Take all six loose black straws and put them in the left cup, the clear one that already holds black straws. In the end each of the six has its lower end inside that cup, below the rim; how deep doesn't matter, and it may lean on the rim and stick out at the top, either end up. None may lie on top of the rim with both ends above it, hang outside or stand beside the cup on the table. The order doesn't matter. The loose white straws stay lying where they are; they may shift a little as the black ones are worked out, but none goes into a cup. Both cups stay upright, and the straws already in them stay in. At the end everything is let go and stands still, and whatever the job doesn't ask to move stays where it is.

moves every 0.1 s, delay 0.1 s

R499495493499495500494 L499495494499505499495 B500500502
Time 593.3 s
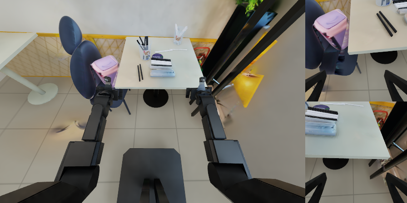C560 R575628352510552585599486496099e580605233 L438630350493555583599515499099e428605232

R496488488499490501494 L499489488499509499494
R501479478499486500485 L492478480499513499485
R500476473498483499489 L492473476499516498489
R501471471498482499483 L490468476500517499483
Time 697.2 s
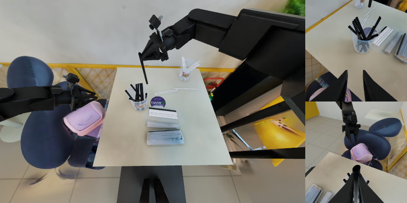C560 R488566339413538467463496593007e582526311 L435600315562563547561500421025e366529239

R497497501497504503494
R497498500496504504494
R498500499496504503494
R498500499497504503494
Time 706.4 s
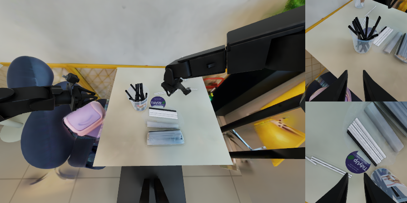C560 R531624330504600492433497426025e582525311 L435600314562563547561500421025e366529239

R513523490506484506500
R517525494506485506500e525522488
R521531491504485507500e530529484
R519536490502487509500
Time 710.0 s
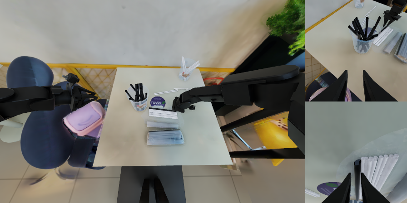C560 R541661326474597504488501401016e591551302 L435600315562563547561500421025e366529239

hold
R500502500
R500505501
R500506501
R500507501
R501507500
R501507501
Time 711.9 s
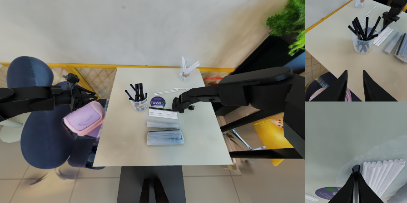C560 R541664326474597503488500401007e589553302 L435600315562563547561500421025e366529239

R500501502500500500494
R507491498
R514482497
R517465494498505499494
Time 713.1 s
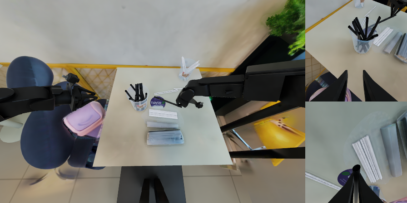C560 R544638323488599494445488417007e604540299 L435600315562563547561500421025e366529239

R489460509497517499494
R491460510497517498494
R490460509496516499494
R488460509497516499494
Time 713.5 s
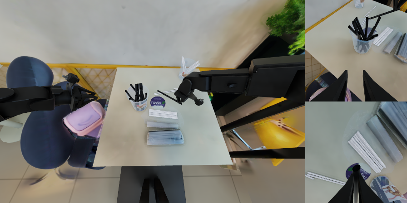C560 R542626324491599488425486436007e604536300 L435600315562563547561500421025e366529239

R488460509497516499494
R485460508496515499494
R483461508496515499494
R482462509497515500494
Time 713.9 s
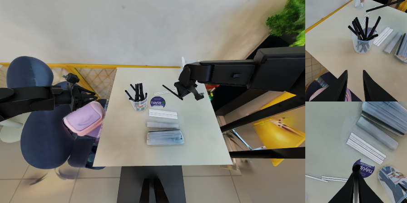C560 R541615325494598481409486460007e603532301 L435600315562563547561500421025e366529239

R483462509496516500494
R483464509495516500494
R482464510495515501494
R482465511494515501494e487479509
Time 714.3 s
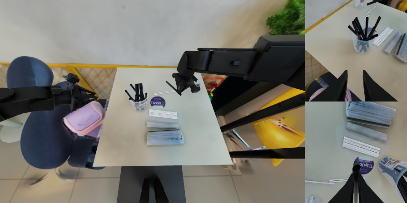C560 R535604325491596472402486484007e599528304 L435600315562563547561500421025e366529239

R485467514494517501494e487478508
R486467517496517500494
R485471513493517502494
R482471512493516504494
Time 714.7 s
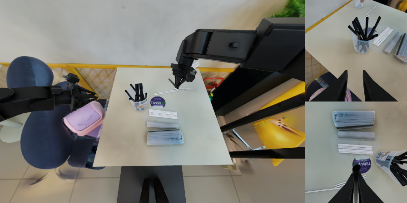C560 R530594327484592463401487510007e595523307 L435600315562563547561500421025e366529239

R481470514493516504494e488486506
R480470514492516504494e488485506
R482472518494516503494
R480475515493517506494
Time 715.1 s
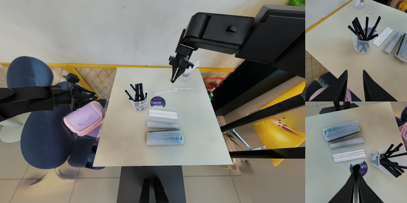C560 R523584330470584455408487537007e590522309 L435600315562563547561500421025e366529239

R480477513492517507494
R478481510490516508494e491501503
R477484509489515508494e490503504
R481483514491515506494
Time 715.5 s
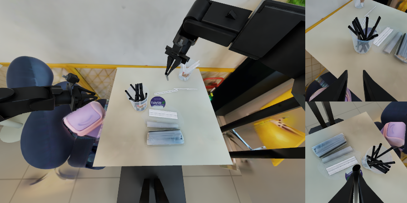C560 R516579331456575451418488555007e587524310 L435600315562563547561500421025e366529239

R478481514491516509494
R476486510490516510494
R476486510489516511494
R482486518491516509494
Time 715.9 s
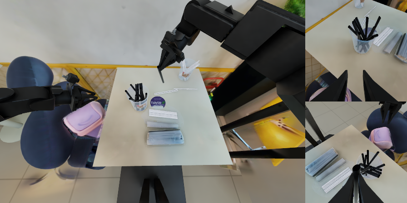C560 R505572334436560452434489575007e585529310 L435600315562563547561500421025e366529239

R482487517490517509494
R480491514490516509494
R480495514490515510494e497489502
R485497511491513507494e498483502
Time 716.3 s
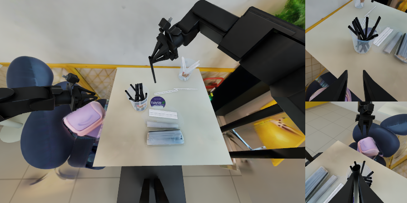C560 R495569338418540459453494588007e583530311 L435600315562563547561500421025e366529239

R492497510495510503494
R493491510497509505494
R500495507498505502494
R500496503498504502494
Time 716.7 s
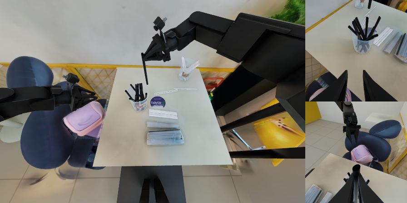C560 R491567340412534465462497593007e582528311 L435600315562563547561500421025e366529239

R497494505498505503494
R498495504498504503494e503495500
R498496504497505503494e503496500
R498496503498505502494
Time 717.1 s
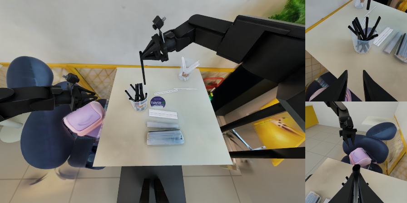C560 R488567342409528470468500595007e582528311 L435600315562563547561500421025e366529239

R497493504498504503494
R500495502499502503494
R502497503
R502498502
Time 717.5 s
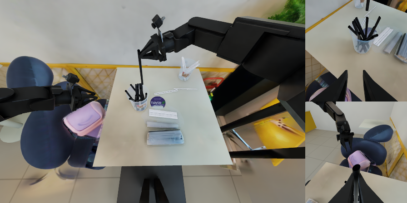C560 R487565342408526471470501595007e582528311 L435600315562563547561500421025e366529239

R502498502
R502498502
R502498502
R503499502
R503499501
R502499501
hold
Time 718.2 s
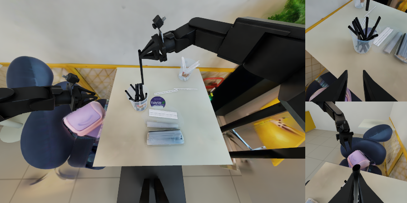C560 R488566342408526472471501596007e583529311 L435600315562563547561500421026e366529239

hold
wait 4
R499512500
R499525500500501499494
R498536500
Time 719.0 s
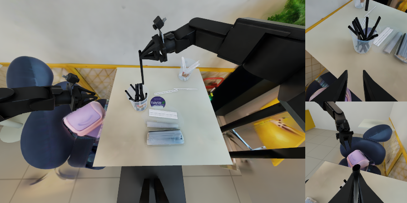C560 R488569342408527472471500596007e583531311 L435600315562563547561500421026e366529239

R499539501
R497532503
R495531502
R496534503
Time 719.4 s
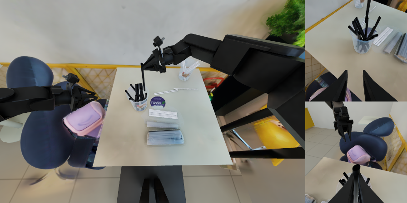C560 R489585342408527472471500596007e580540310 L435600315562563547561500421026e366529239

R497533502
R497535502
R497534503
R497533503e482518498
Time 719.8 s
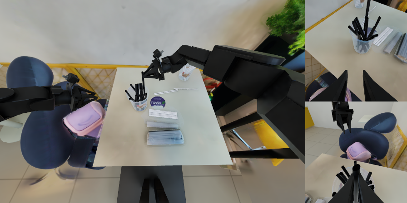C560 R489598342408527472471499596007e575546309 L435600315562563547561500421026e366529239

R498523500e488513498
R497517501
R498514503
R497517503
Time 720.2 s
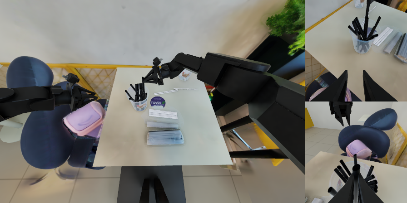C560 R489603343407525473472500596007e572550309 L435600315562563547561500421026e366529239

R497517500
R498516499
R499514500
R499513500
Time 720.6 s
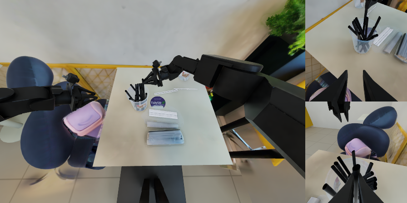C560 R488608343407525473473500596007e568551309 L435600315562563547561500421026e366529239

R498513499
R498513498
R499511498
R499508499
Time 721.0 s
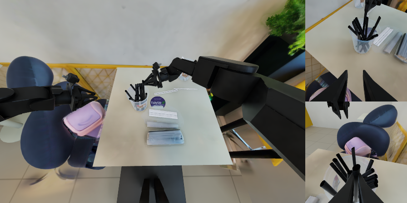C560 R488610343407525473473500596007e567551309 L435600315562563547561500421026e366529239

R498506500
R498505499
R497504499
R498504499
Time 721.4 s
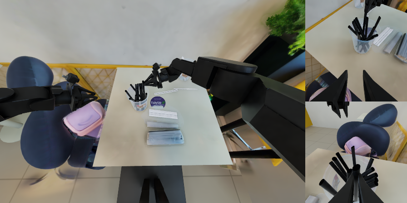C560 R488611343407526474473500596007e566552309 L435600315562563547561500421026e366529239

R498504499
R498502499
hold
hold
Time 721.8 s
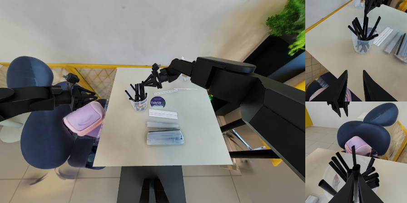C560 R488612342407526473472501596007e565552309 L435600315562563547561500421026e366529239

hold
R500500500500500500514
R500500500500500500511
R500500500500500500509
hold
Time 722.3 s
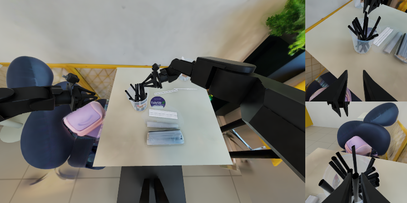C560 R488612342407526473472501596017e565552309 L435600315562563547561500421026e366529239

hold
hold
R503492501
R506483502
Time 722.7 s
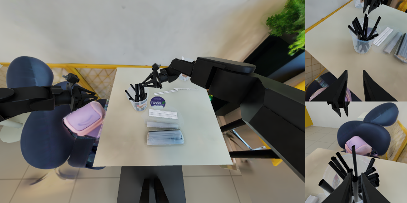C560 R488612341408528472472502596017e568551309 L435600315562563547561500421026e366529239

R511468504
R520459511
R526453516503501502512
R527453515503501502512
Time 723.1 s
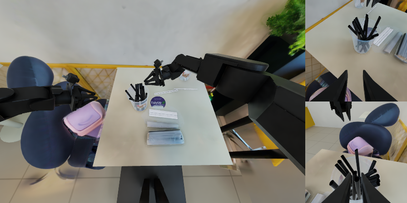C560 R494600343408527472472503596024e576546309 L435600315562563547561500421026e366529239

R530457514502501502519
R533458514502500502513
R522472512502501501507
R508483508503501501500
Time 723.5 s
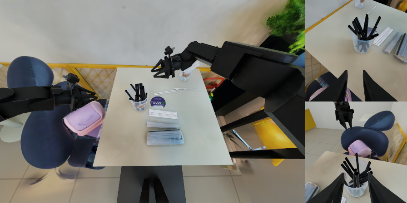C560 R504589347408527473472502596039e583541309 L435600315562563547561500421026e366529239

R501493502
R500494501
R501495502
R501495502
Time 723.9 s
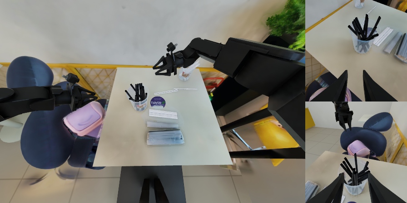C560 R504589347408527472472502596040e584539309 L435600315562563547561500421026e366529239

R501496501
R501497501
R502498501
R502499502
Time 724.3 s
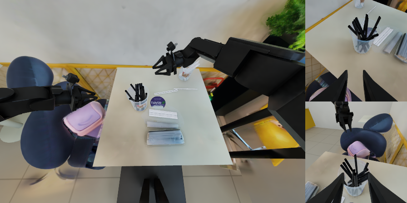C560 R504588347408526472472501596040e584539309 L435600315562563547561500421026e366529239

R501499501
hold
hold
hold
